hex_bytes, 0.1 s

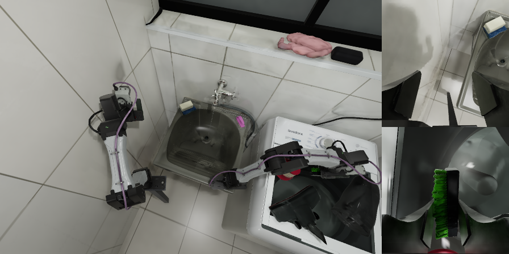R 682 851 223, 54 84 -2, -10 4 -99, 36. L -285 667 471, 2 53 85, 100 -1 -1, 87. Camera 985, 0 87 50, 100 0 0

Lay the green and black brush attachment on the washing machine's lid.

8008008007F37F3800542800800800800800800000
